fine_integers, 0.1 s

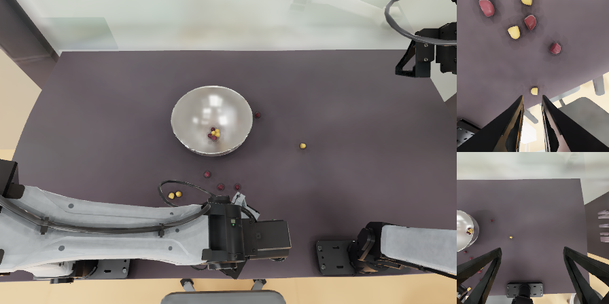R 279 -357 310, 47 0 -88, 0 -100 0, 98. L 14 6 46, 0 1 -100, -54 -84 -1, 29. Camera -33 -2 617, 45 -2 -89, -2 -100 1
27881,-35668,31045,-30455,23,-7587,9820,1364,551,4633,-30060,8898,42,2930

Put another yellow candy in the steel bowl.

27884,-35665,31054,-30450,19,-7616,9820,814,744,3221,-29900,8908,-2,3032
